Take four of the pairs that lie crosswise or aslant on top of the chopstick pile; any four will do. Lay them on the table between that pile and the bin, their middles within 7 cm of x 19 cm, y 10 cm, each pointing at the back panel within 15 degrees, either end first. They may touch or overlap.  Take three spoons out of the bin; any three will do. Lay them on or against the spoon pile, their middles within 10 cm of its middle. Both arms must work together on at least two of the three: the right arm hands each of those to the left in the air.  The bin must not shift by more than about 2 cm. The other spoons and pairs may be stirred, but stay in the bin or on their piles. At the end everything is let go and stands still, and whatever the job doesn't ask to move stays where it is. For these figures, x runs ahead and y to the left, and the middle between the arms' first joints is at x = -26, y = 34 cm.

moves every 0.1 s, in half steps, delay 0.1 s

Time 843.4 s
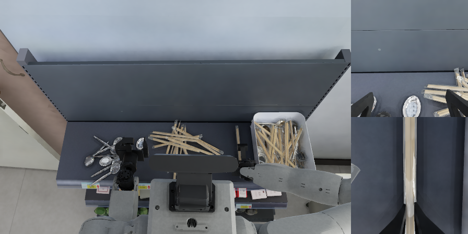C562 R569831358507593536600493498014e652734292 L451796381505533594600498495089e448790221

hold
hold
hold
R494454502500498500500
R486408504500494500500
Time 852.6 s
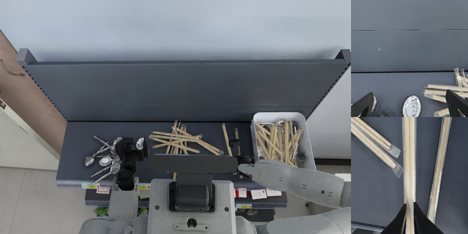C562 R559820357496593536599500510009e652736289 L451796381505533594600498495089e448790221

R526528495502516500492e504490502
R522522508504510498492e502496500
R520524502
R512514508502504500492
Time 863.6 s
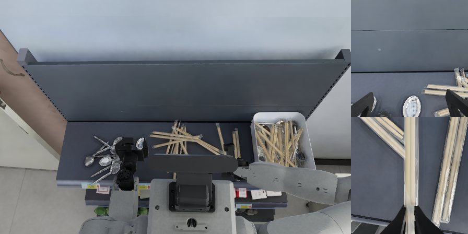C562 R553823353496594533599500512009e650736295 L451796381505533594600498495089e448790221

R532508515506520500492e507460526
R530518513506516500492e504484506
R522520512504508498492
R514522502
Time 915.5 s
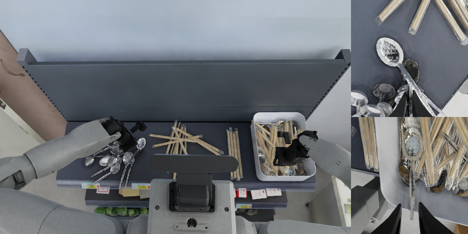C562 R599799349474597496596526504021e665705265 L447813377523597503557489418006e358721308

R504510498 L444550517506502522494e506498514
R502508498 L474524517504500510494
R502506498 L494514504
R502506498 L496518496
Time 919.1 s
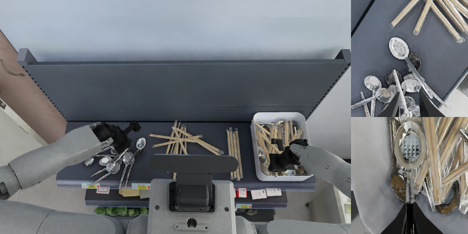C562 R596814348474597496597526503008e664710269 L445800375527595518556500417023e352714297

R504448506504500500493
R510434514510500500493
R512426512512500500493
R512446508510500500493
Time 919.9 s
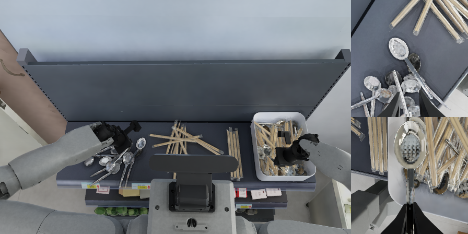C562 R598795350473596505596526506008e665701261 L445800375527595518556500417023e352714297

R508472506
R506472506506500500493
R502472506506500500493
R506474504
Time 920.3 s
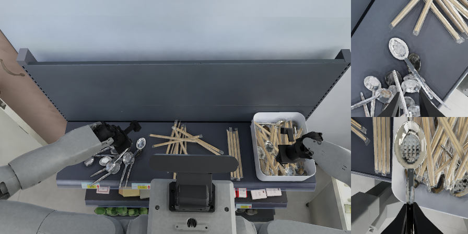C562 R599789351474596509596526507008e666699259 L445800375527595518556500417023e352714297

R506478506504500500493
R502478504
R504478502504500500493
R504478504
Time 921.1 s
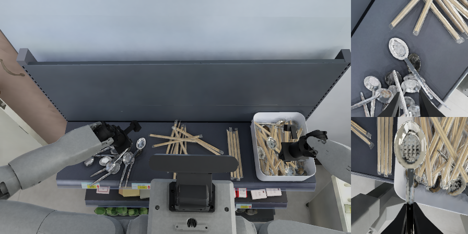C562 R600784352474596512596525508008e666696256 L445800375527595518556500417023e352714297

R502494500
R500496500
R500496502
hold
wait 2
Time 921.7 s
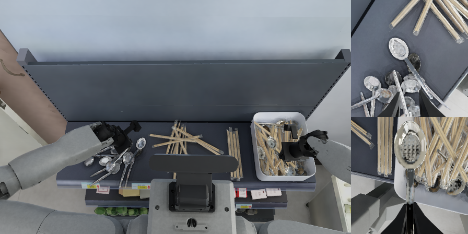C562 R600784352474596513596525508008e666696256 L445800375527595518556500417023e352714297

hold
hold
R470496505506500512493 L512490496500496488521
R440490509513500526493 L524482494497494474521
R446492505510498522493 L518486494498496478512
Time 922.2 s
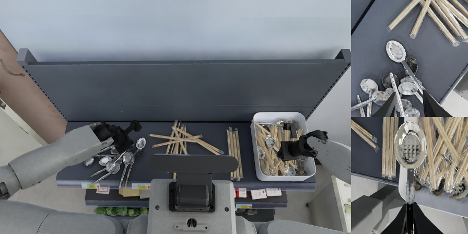C562 R596782354468593516595531509008e666696256 L448799374533593518557496418037e352714297

R450496503508498520493 L510486492498494480500
R438492509513500526493 L520482492497492472500
R448494507508500520493 L516486494498494478500
R446496503508498520493 L512490492496494480500
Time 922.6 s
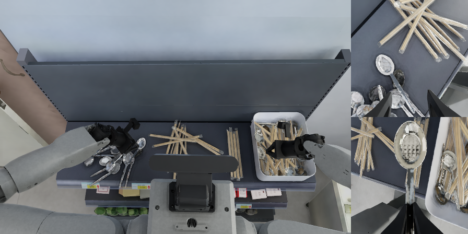C562 R585779356454585524589545512008e666696256 L452795373548586518558484420044e351713294

R432494507513498528493 L522484492495494472500
R444498503508498522493 L516486496498496478500
R444498501508498520493 L510488496498494480500
R434494509513500526493 L520482494497492472500
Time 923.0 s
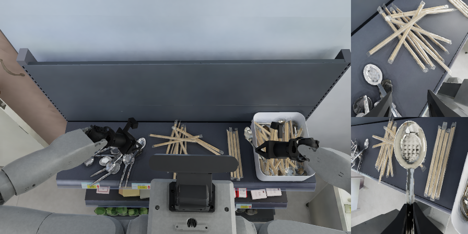C562 R574777358441575530580557517008e666698257 L457792372561577518557473423044e350712292

R442496503508498522493 L516486492498494478500
R440500501508498522493 L512490492496496480500
R432492507513498528493 L520482492495494472500
R444498503508498522493 L516486494498494478500
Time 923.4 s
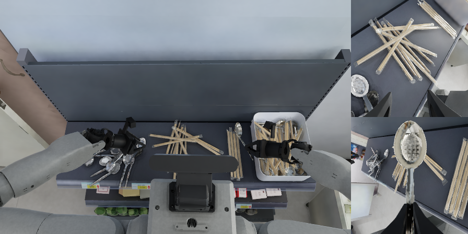C562 R563775360429560537570568523008e665702261 L462788371574565518554460426044e350712290

R442500503506498522493 L514490492498494480500
R434494507513500526493 L522484492495494474500
R444496503508498522493 L516486494496494478500
R440498501508496522493 L516490492496494478500
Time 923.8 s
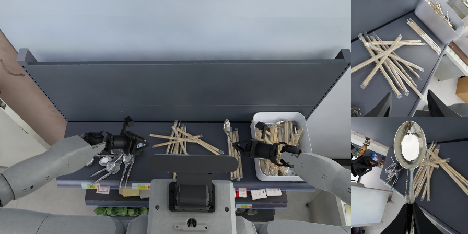C562 R551772361420544540557577530008e665708266 L466784370583552521549450429044e350713289

R434494509513498528493 L522484492497494472500
R448500507508500522493 L518490492498496478500
R440502501506498522493 L516492490496496480500
R432494505513498528493 L524484492495494472500
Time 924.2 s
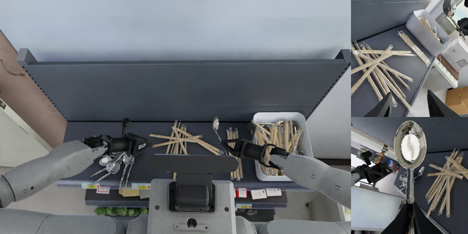C562 R539770363414528542544582536008e662715273 L469781369589538523543441432044e350714288

R444496505508498522493 L520488494498494478500
R440502503506498522493 L522494490496496478500
R432492505513498528493 L524484492495494472500
R444496503508498522493 L522488492498496478500
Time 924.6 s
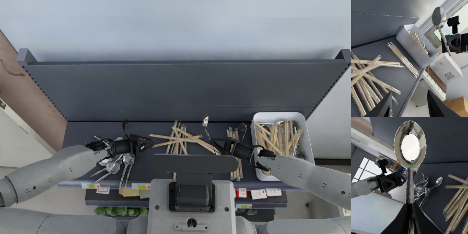C562 R528767365410508543529585544008e659724280 L474777368594522526534432435044e350716289

R438502503506498522493 L522490488498496478500e506524498
R430492505513498528493 L524482492495494472500e508530500
R444498503510498522493 L522488490495494474500
R436498503508498522493 L526498483494496476500
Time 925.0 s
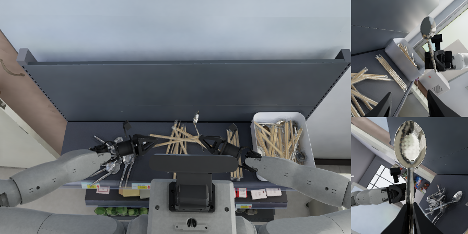C562 R517766367410490543515585551008e653735288 L478772368595506530524426437044e351720289

R428490504511498528493 L526490485493496472500
R444498505508498522493e452566523 L520486494498494478500
R466502499502498510493e472542509 L526486491497494476500
R488502492 L530478491495494468500
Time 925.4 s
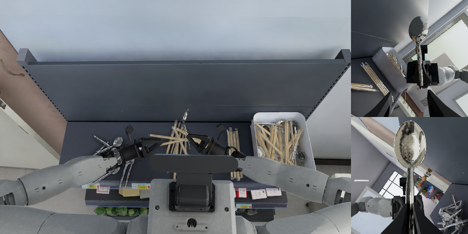C562 R506764368412474540502583556008e645746294 L482770366594490533513421440044e353725291

R502508496 L538484495495496472500
R500504498 L536490499498498484500
R500504498 L528490503500498490500
L520490506500498492500
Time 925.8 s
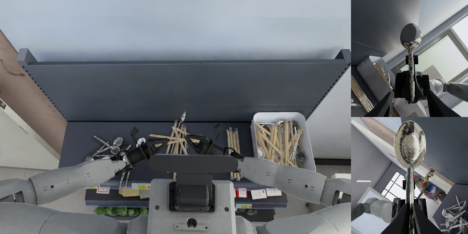C562 R506764368412474540501583556008e644748294 L489767365590476536502418442044e357731294

L516494504500498494500
L512496504
L514494502
L514492504
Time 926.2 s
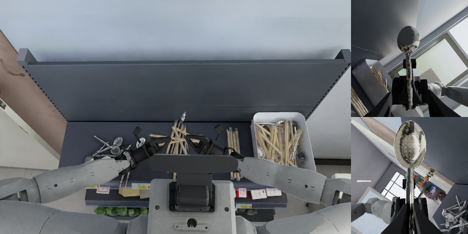C562 R505764368412474540501583556008e644748294 L492766366589473537500418442044e358734296

L512494504
L510494502
L504494502
L502496502
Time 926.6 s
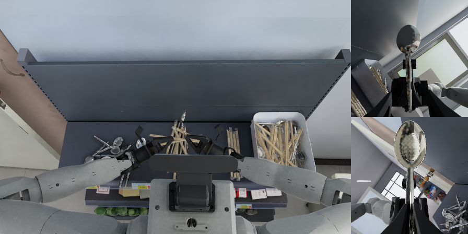C562 R506764368412474540501583556008e644748294 L494765366589474537500418443044e359735297

L500496502
hold
hold
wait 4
L518490518500502500488
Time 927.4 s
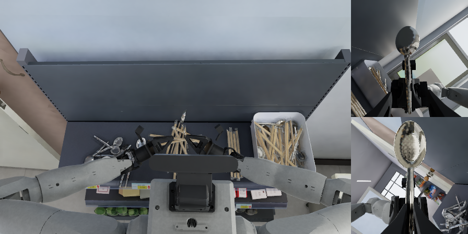C562 R506764368412474540501583556008e644748294 L494765366589473537500418442044e359735298

L535482529498502498488
L541476533500502498493
L534480523
L522490516
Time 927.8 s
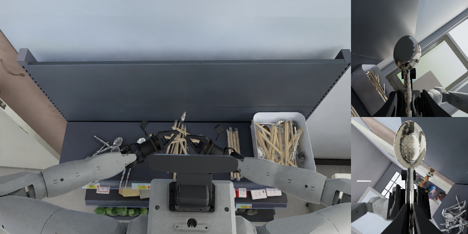C562 R506764368412474540501583556008e644748294 L499761372589473537499419442031e362737302

L520496512
L518498508
L518496506
L516496506
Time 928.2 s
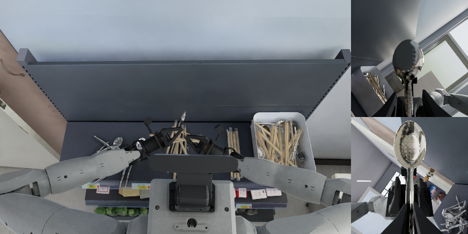C562 R506764368412474540501583556008e644748294 L503760374589473537499418442031e364739305

L516496506
L514498506
L512498504
L510500504
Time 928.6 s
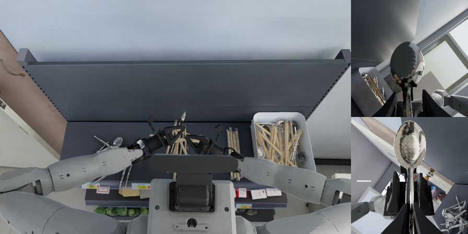C562 R506764368412474540501583556008e644748294 L506759375589473537499418442031e366740307

L506500502498502500468
L504502502498502500468
L500502502500500500483e502508496
L500500500500500500492e502508494
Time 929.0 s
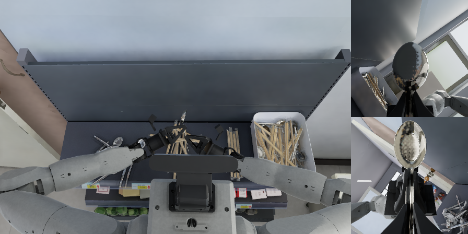C562 R506764367412473540501582557008e644748294 L507759376589474537499418443008e366740307

L500500500500500498492
L500504498500500498492
hold
hold
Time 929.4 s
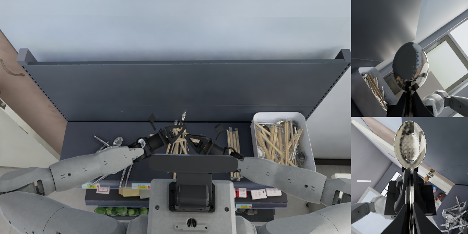C562 R506764368412473540501582557008e644748294 L507759376589473537499418443008e366741307

hold
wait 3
R500500500500500500523
R500500500500500500523
R500500500500500500518
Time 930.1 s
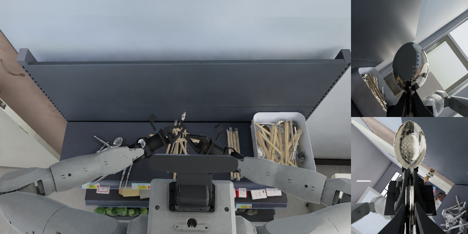C562 R506764368412473540501582557019e644748294 L507759376589473537499418443008e367741307

hold
hold
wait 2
R526508489 L474510491500500504492
R552516479 L448518479
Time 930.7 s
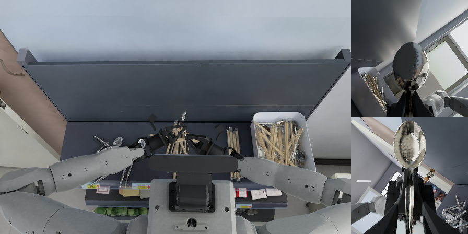C562 R506764367412473540501582557029e645747293 L507759376589473537498418443008e366741306

R569524475502500496500 L427528476502500506492
R550520483 L446526485500500508492
R548516495504498488493 L452532491502500518492
R560516503510494478492 L446536491507502528492
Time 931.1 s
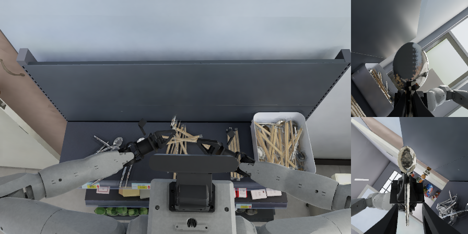C562 R517769364412476540504582557028e650741286 L496763372590476536502419442008e360735300

R554512505510494480500 L452528493506504524492
R558510521511496476500 L444530503507502528492
R555514525513492470500 L442536503509502536492
R557510529515490466500 L438540501511504540492
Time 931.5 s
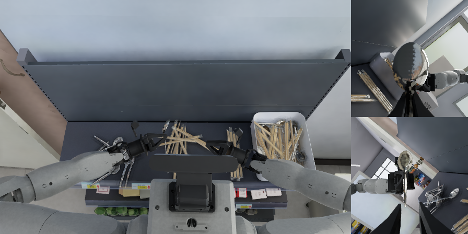C562 R527772364406489533513577562022e655734283 L487770370594492532515424437008e356728295

R557508533515492466500 L434538503511504540492e477462464
R561508533515492466500 L434540505511502540492e481466466
R561510533515492464500 L436544499509502538492
R559510531515492466500 L436552491507504540492
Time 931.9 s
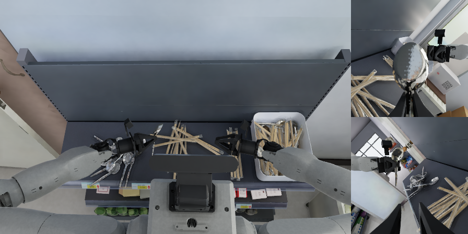C562 R536776368404509525525566571022e658726282 L476777371594515529532436430008e352721289

R557508533515492466500 L436544499509504540492
R557508531515490466500 L434538505511502538492
R557506531515490466500 L434536505513502538492
R557506533515490468500 L434538501511504540492
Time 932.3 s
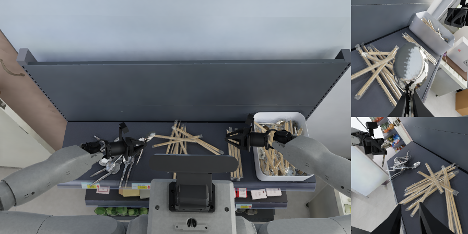C562 R547780373407531520534552579022e660721282 L464788369588539528545451425008e349715285

R557508531513490468500 L436538501511504540492
R557508531513492466500 L436538503511502538492
R557506531515490466500 L438538499509502538492
R557504531515490468500 L438540497509504538492
